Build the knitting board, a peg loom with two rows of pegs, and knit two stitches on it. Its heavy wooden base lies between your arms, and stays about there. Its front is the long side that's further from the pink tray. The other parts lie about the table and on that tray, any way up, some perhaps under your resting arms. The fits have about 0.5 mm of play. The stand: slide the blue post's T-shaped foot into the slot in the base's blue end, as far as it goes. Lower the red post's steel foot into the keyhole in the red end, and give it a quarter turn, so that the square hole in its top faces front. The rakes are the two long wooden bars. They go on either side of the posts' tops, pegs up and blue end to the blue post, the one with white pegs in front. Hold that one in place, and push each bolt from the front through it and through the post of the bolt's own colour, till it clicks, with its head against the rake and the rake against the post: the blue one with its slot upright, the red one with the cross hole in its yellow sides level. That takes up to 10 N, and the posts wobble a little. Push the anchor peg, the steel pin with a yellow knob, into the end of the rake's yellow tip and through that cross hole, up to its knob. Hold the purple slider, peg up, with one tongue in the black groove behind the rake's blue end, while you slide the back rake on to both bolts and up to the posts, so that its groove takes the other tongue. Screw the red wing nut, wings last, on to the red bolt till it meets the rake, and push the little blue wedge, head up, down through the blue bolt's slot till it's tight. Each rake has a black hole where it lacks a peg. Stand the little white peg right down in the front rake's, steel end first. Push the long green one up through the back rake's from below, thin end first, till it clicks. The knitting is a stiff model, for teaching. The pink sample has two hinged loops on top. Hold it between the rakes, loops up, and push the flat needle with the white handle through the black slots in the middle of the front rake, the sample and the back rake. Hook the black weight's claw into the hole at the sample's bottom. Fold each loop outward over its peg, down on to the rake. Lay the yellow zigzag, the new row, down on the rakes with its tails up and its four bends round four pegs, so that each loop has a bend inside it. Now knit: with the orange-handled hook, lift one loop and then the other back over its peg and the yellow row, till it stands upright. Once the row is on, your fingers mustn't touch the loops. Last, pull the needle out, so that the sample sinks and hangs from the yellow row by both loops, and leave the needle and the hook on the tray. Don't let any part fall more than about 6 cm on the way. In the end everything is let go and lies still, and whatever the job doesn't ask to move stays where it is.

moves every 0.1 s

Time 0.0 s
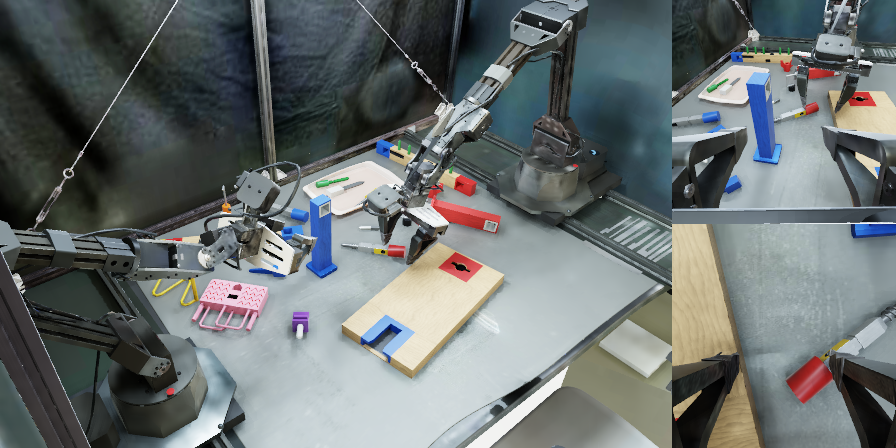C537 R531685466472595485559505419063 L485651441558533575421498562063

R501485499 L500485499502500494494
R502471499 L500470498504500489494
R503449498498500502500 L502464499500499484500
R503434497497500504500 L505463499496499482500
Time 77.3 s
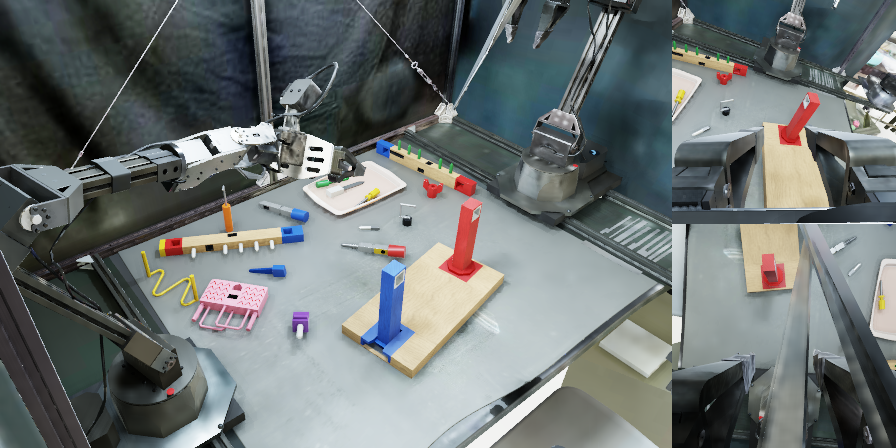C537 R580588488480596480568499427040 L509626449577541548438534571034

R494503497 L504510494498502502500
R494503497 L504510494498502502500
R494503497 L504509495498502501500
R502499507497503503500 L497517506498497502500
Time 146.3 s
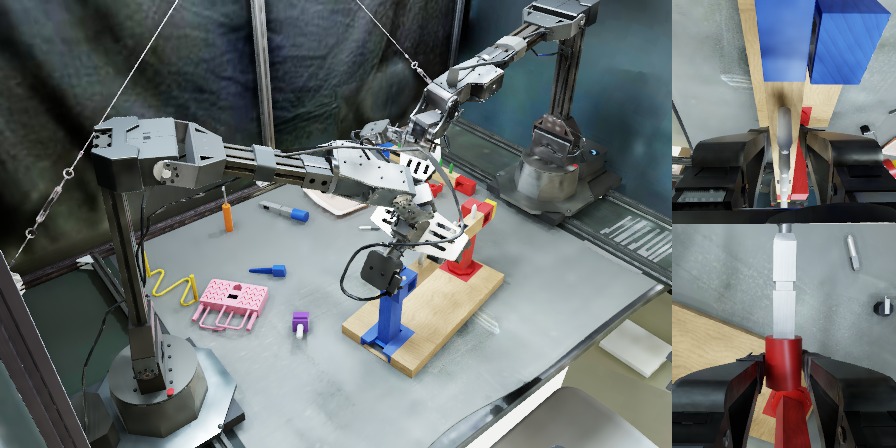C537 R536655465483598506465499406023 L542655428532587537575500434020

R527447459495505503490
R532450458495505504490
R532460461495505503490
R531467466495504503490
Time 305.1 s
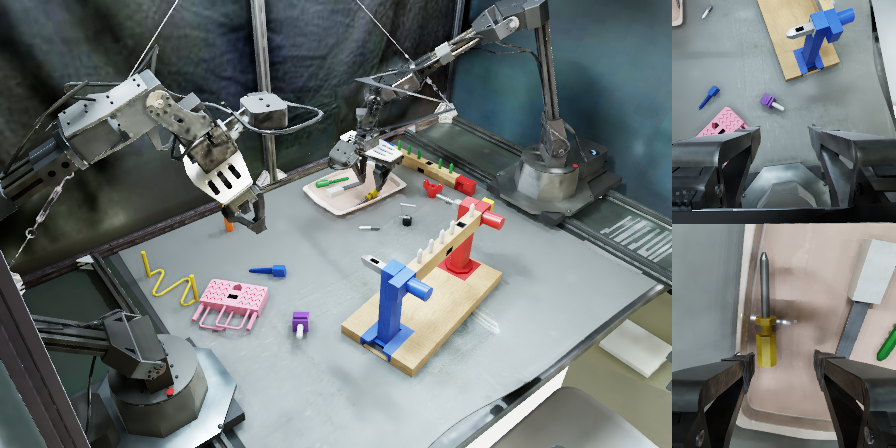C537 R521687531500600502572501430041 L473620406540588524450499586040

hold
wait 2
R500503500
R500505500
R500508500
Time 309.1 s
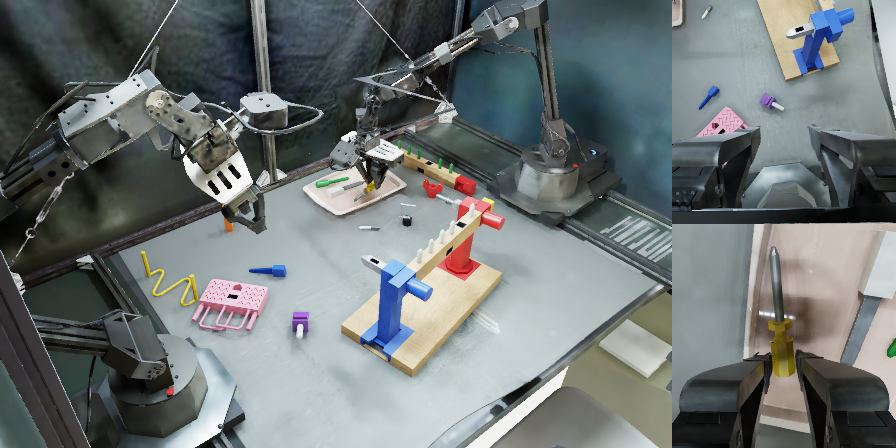C537 R524685530504600500571497430015 L473620406540588524450499587040

R515450484495501499490
R521460479494500498490
R526468476494500496490
R520478480495500497490
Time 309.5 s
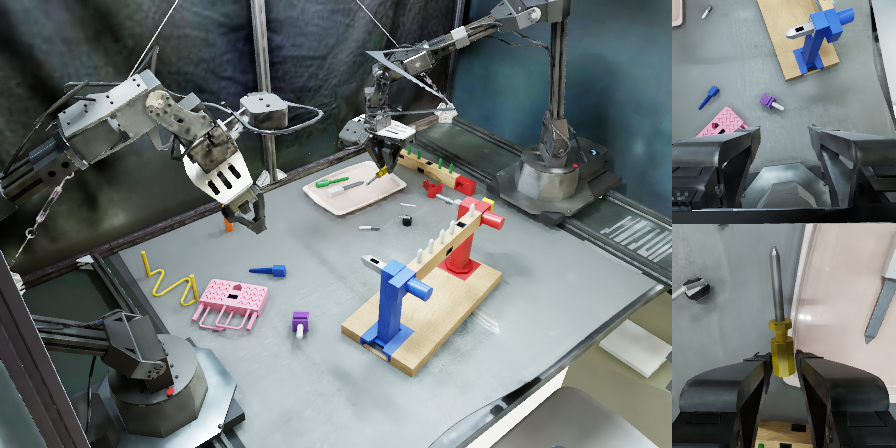C537 R530673525509599494570490429015 L473620406540588524450499587040

R523482479495500497490
R529483477494500495490
R534481474493499494490
R525485480494499496490
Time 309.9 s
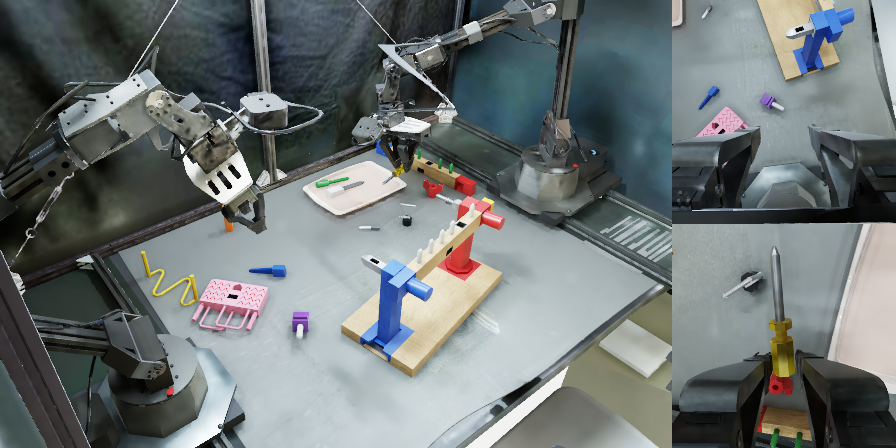C537 R539668518515598487569480430015 L473620406540588524450499587040

R526486480494499496490
R531487477493499494490
R536485474492499493490
R527488480494499495490
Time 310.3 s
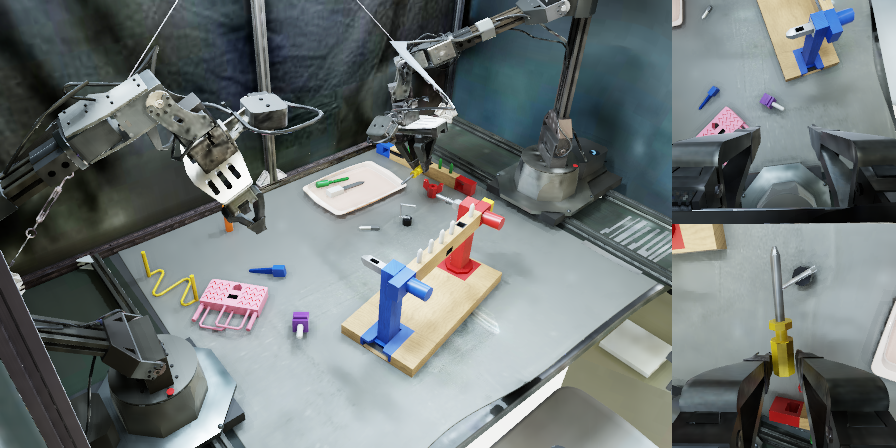C537 R548665511522595480567470432015 L473620406540588524450499587040

R527488480494499495490
R532488478494499494490
R537487474492498493490
R528490480494498495490
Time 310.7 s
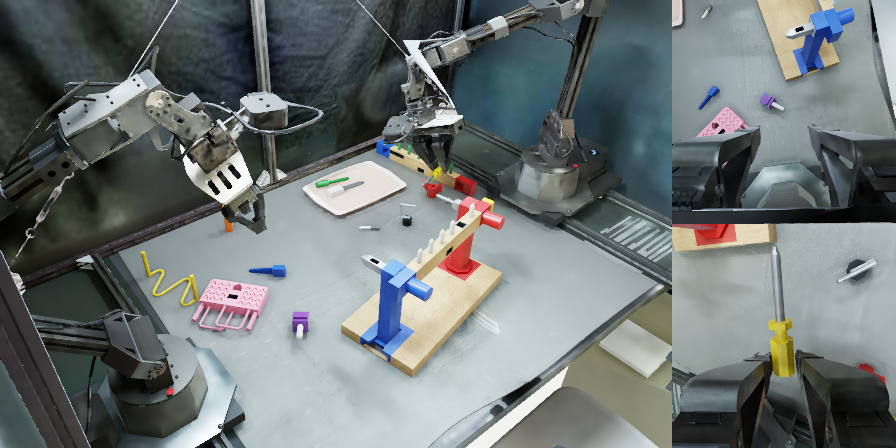C537 R558661505529592473565461435015 L473620406540588524450499587040

R529490481494498494490
R533490479493498492490
R538488475492498491490
R529491481494498494490
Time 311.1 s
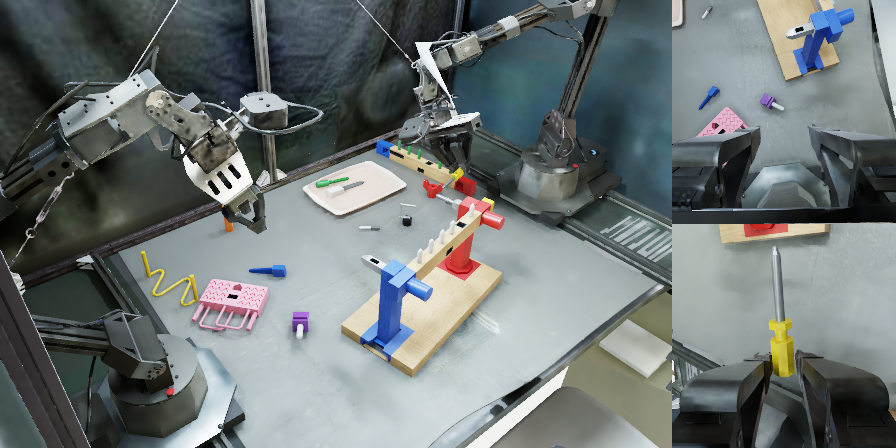C537 R567659498536587467562451439015 L473620406540588524450499587040

R529491481493498494490
R533491479492498492490
R537490476492497491490
R526492483494498494490
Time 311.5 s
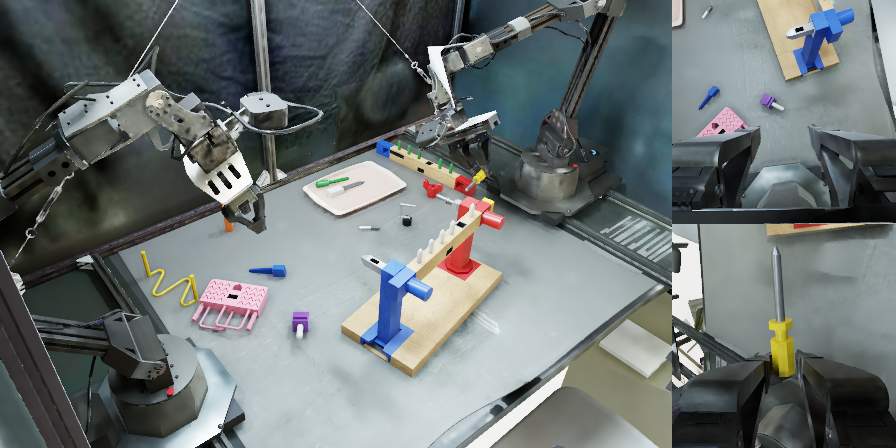C537 R576656492544581461559441445015 L473620406540588524450499587040

R522494484495498494490
R521495483495498493490
R522495482495497494490
R520496484495498495490
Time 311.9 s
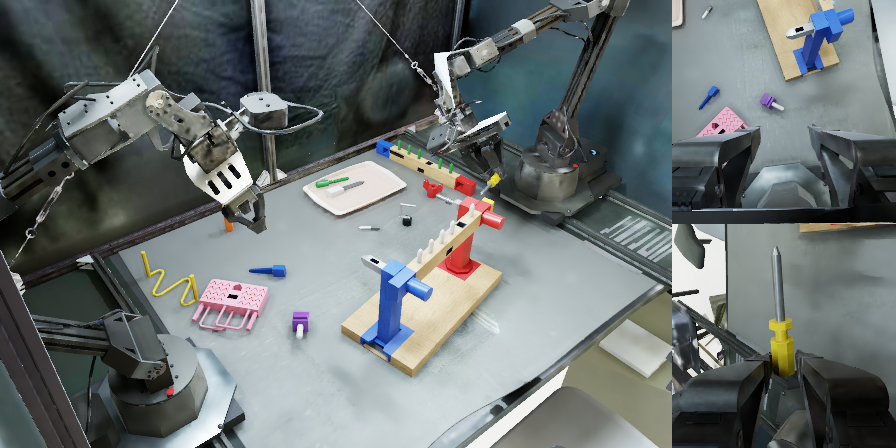C537 R582655486549576458556435449015 L473620406540588524450499587040

R514497489496498496490
R510499490498499497490
R507500490498499497490
R506502489498499497490
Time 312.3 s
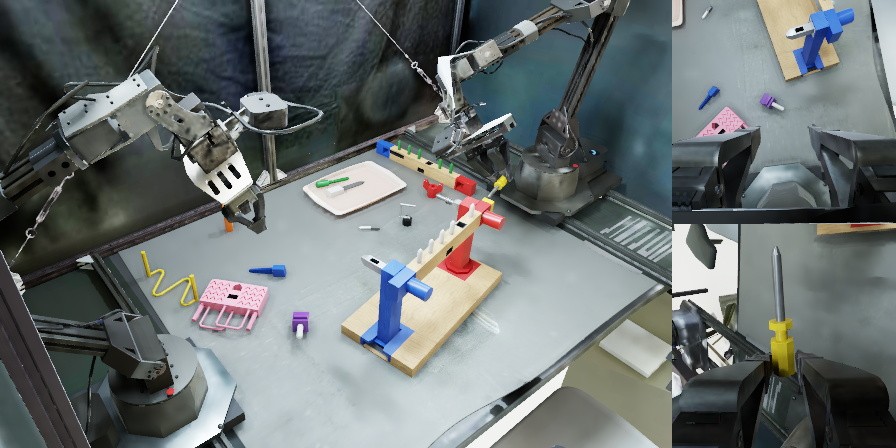C537 R584654483551574456555432451015 L473620406540588524450499587040

R505503490499499497490
R504503490499499497490
R503502490499499497490
R503501491
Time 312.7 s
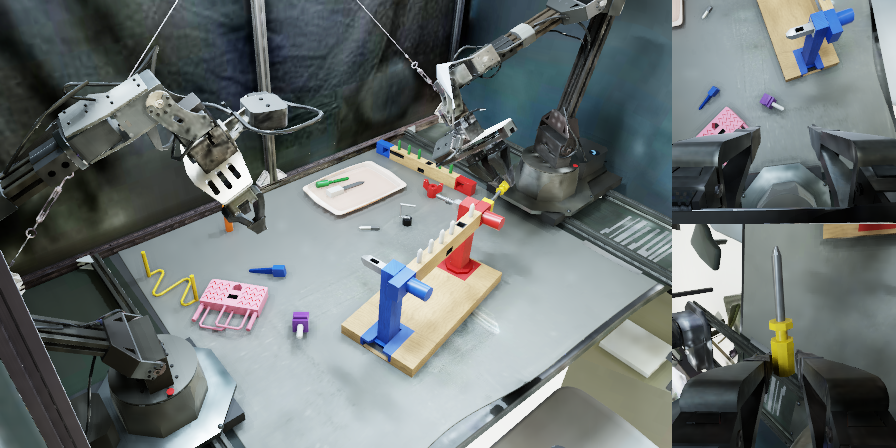C537 R585655481553572456553431451015 L473620406540588524450499587040

R503500494
R502499496
R501499497
R502499497
R502499497
R502499497
R502499497
R502499497
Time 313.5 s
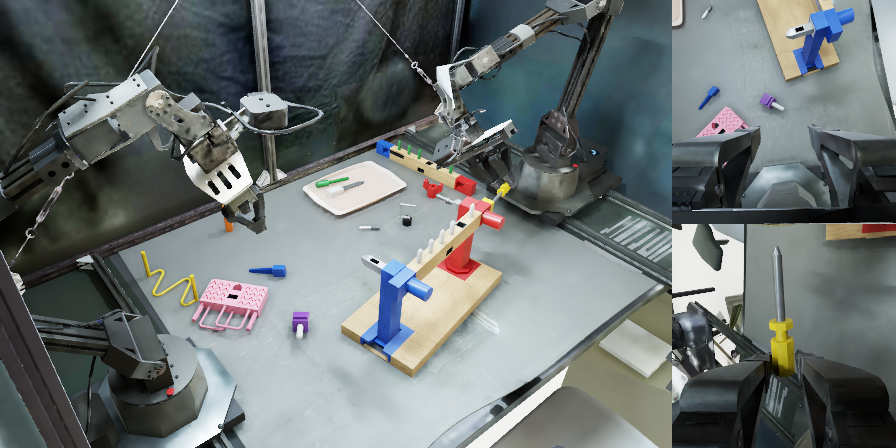C537 R585655480554572456553430451015 L473620406540588524450499587040

R501500498
hold
hold
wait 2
R500500498498502502490
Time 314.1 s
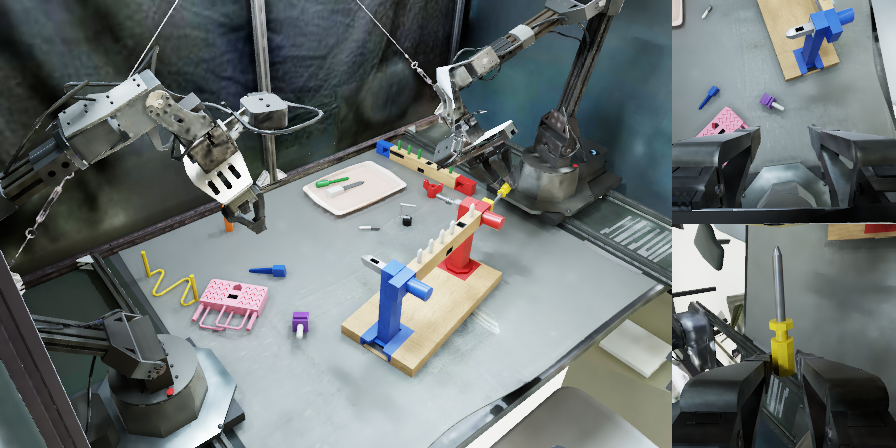C537 R585655479554571455552430451015 L473620406540588524450499587040

R500500496496504504490
R501501496495505504490
R501501496495506504490
R501501499497505503490
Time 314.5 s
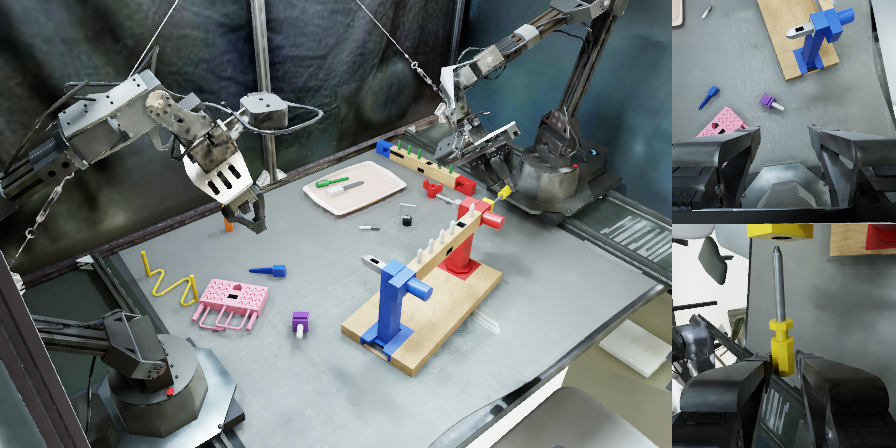C537 R585656477549571449553430452015 L473620406540588524450499587040

R501500501499502501490
R501500502
R501501502
R501501502
R501501502
R501501502
hold
R501500502
R501501502
R501501502
R501501502
R502501502
R501500502
R499500501
R498500499499501501490
R498500499
hold
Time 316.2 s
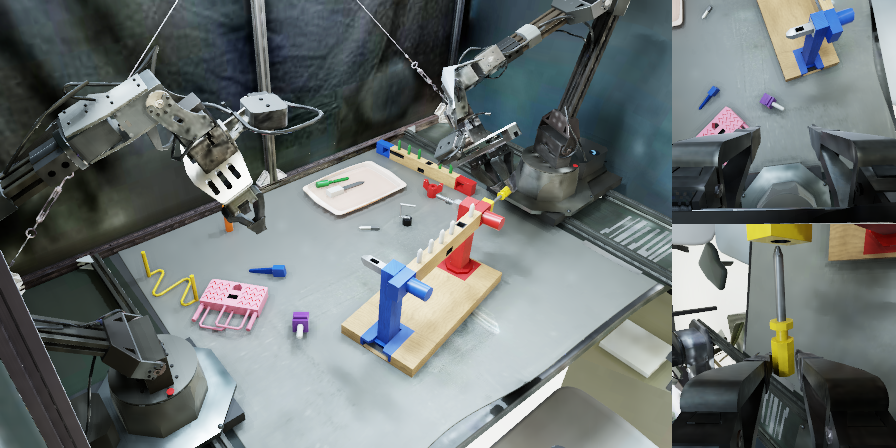C537 R584656477547571448553430452015 L473620406540588524450499587040

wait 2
R497500497
R495499494
R494500492
R494499493
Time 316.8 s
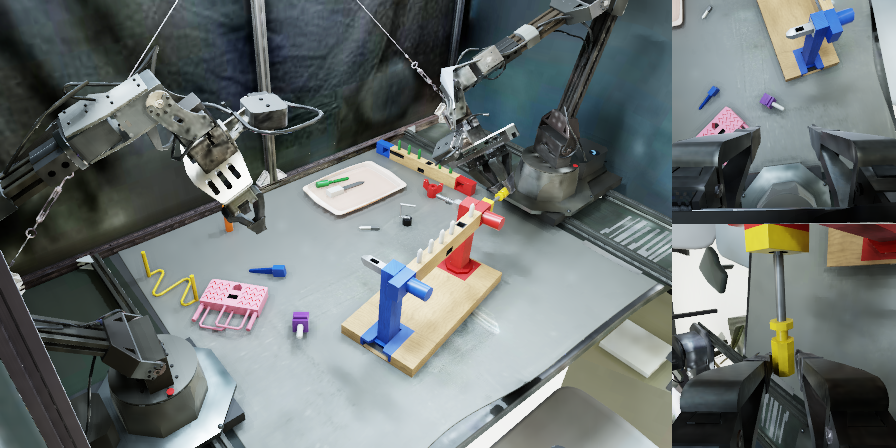C537 R583656476547571447553430452015 L473620406540588524450499587040

R494499493
R494499492
R493499491
R495499493
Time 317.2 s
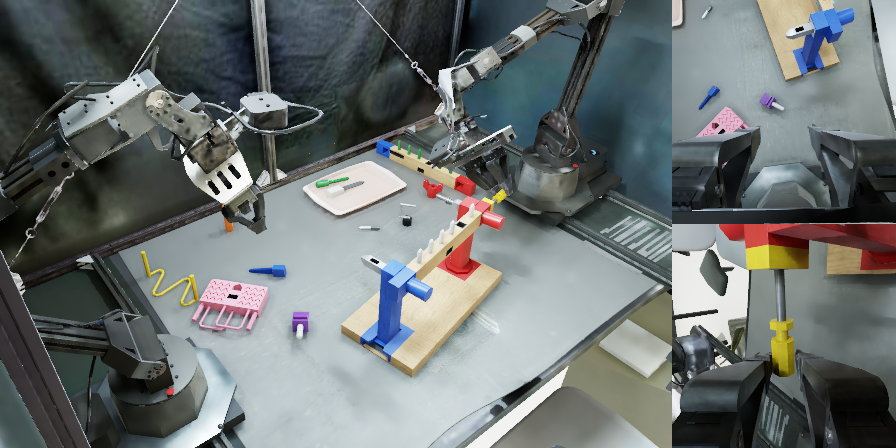C537 R582656474547571447553430452015 L473620406540588524450499587040

R496499495
R498499497
R498499497
R498499497
R498499498
R498499497
R498499498
R498499498
R498499498
R498499498
R498499497
R499499498
R498499498
R497499496
R494498493
R493498492
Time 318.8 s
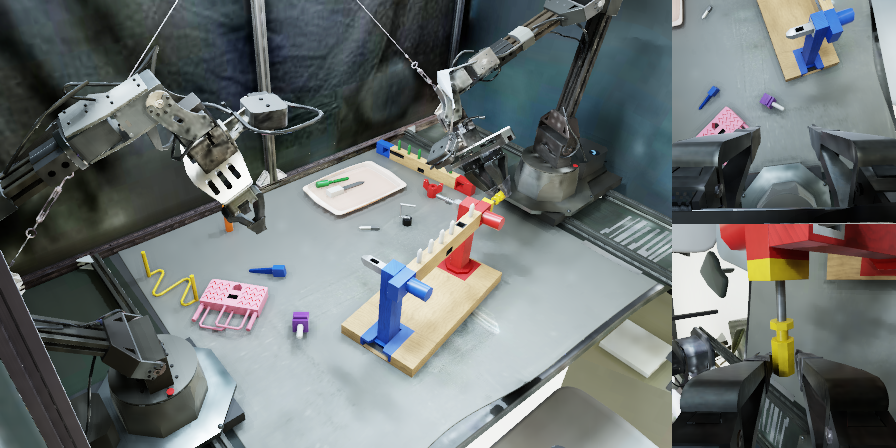C537 R581656473547571447553430452015 L473620406540588524450499587040

R493499492
R493499491
R494499493
R495499494
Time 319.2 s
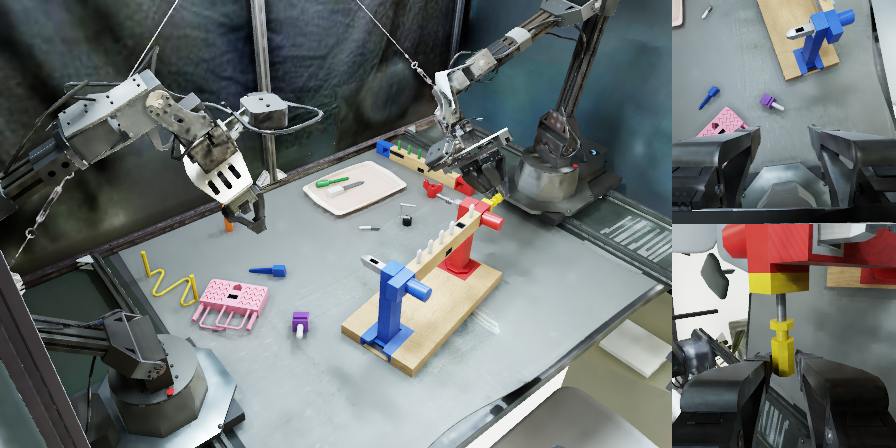C537 R579656471547571448553430452015 L473620406540588524450499587040

R496499496
R496499496
R496499496
R497499496
R497499496
R497499496
R497499497
R496499497
R496499497
R497499496
R497499497
R497499497
R495499494
R492498492
R491498490
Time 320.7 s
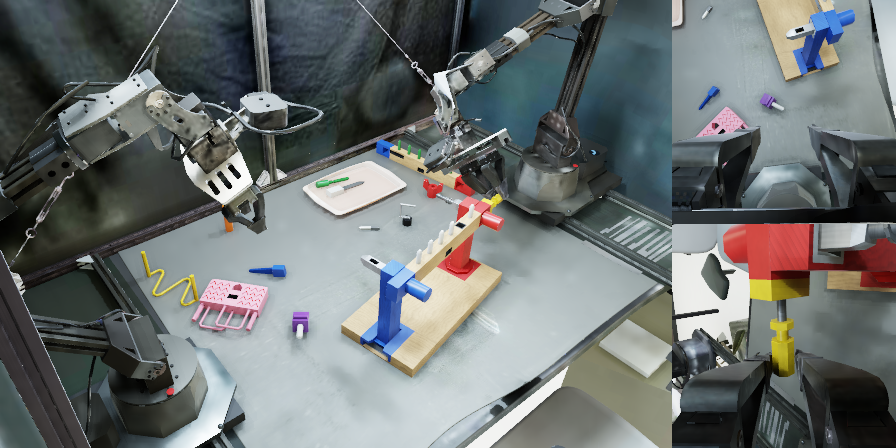C537 R579656471548571448553430452015 L473620406540588524450499587040

R490499490
R491499490
R492499492
R494499494
